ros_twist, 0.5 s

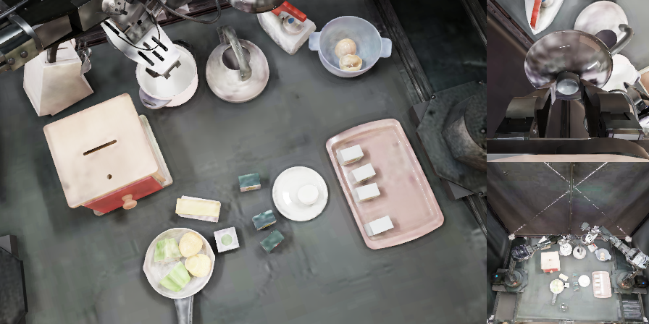R 322 -150 216, 21 28 -94, -81 58 -1, 27. L 289 46 91, 11 -17 -98, 87 49 1, 35. Camera -94 -8 709, 25 -6 -97, -30 -95 -2

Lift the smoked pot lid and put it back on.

right_twist: {linear: {x: -0.001, y: -0.001, z: 0.001}, angular: {x: 0.00, y: 0.00, z: 0.00}}
right_gripper: {position: 0.016}
left_twist: {linear: {x: 0.000, y: 0.000, z: 0.001}, angular: {x: 0.00, y: 0.00, z: 0.00}}
left_gripper: {position: 0.024}
